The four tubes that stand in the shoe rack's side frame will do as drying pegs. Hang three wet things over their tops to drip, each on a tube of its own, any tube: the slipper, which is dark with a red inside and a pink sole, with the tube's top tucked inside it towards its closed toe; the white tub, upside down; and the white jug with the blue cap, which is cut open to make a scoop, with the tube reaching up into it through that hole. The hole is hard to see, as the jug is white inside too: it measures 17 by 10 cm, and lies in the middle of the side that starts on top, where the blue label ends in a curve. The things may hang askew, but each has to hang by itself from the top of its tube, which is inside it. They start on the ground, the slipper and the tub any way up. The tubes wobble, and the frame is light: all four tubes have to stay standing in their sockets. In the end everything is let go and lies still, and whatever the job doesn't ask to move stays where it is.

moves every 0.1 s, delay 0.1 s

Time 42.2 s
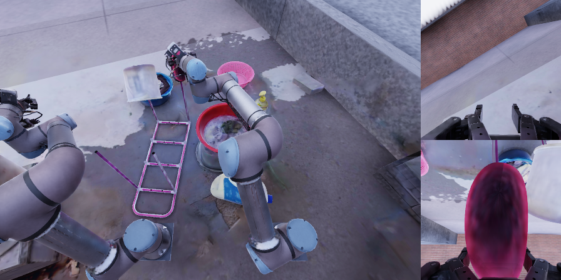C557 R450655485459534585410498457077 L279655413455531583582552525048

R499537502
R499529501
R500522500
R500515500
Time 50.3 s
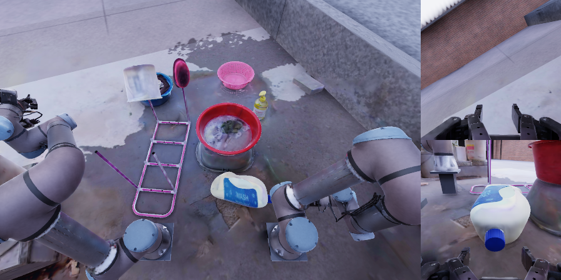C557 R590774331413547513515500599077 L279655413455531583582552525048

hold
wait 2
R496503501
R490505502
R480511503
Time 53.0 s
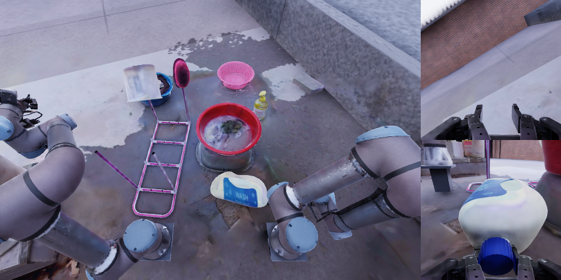C557 R571783334413547514516500599046 L279655413455531583582552525048

R483418513492486512490
R476405518488481514490
R470396522485477515490
R466391524483474511490
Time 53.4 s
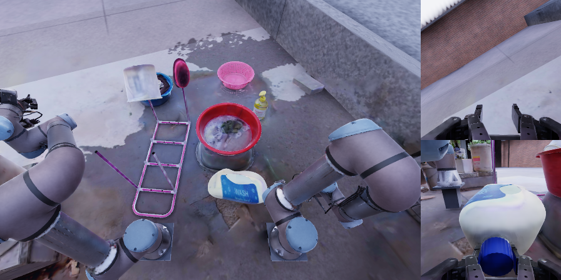C557 R567764337408539502505507600046 L279655413455531583582552525048

R463388524483472507490
R464388521485470498490
R464389518488469490490
R470395514494468481490
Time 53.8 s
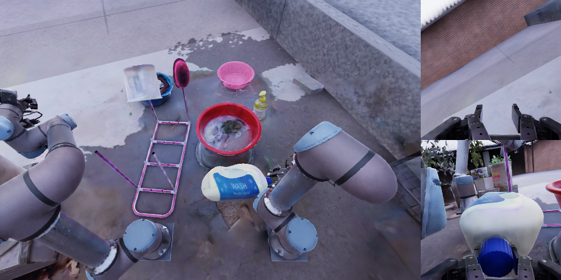C557 R560738343408532476481520596046 L279655413455531583582552525048

R474401511499468473490
R483410509506469467490
R490418508512470463490
R498425508517471462490
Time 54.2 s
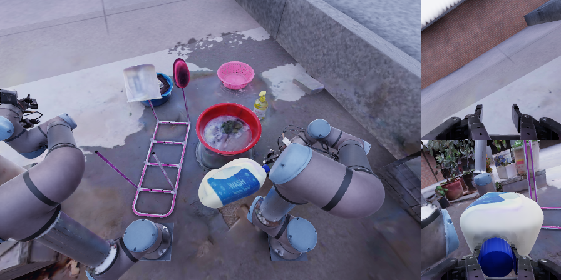C557 R555715346426547452461529588046 L279655413455531583582552525048

R503429509521472461490
R507430511525473462490
R509429513527473462490
R508425514528471464490
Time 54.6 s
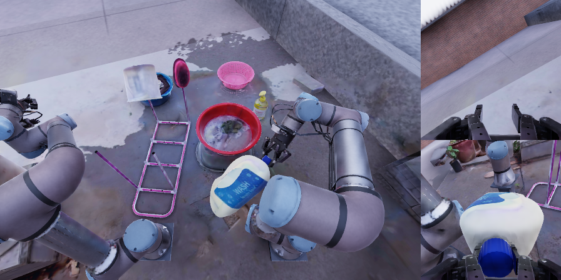C557 R555698349458574447450530581046 L279655413455531583582552525048

R506421515528469465490
R499416514526466468490
R493413512523463470490
R482412511519459474490
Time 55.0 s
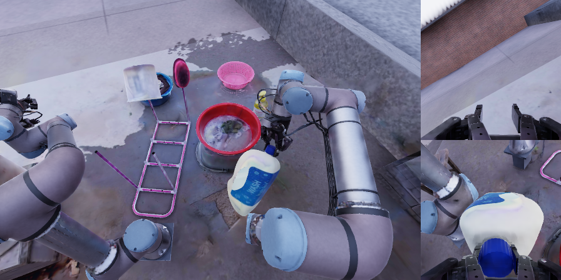C557 R557680352496591460439530573046 L279655413455531583582552525048

R473412509514456476490
R460416510510453480490
R449420511506451482490
R434428515503451485490
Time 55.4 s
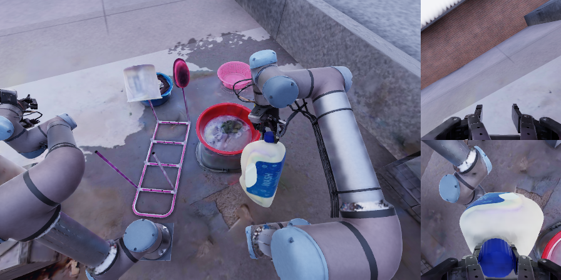C557 R551659355527593476423536553046 L279655413455531583582552525048

R423434518502451488490
R411445524503454492490
R403454528504457496490
R396464533507462500490
